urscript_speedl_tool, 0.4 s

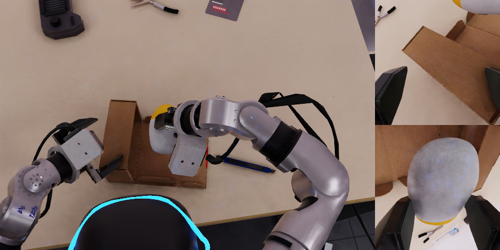R -27 684 288, -45 85 26, -88 -47 0, 48. L -150 697 264, 56 52 65, 57 33 -75, 81. Camera 815, 1 92 39, 100 -1 0

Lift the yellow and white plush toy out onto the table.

speedl(in_tool([-0.063, -0.128, -0.037, 0.06, -0.11, 0.20]), a=5) # right
rq_move(232) # right
speedl(in_tool([0.001, 0.001, 0.001, 0.00, -0.02, 0.00]), a=5) # left
rq_move(1) # left
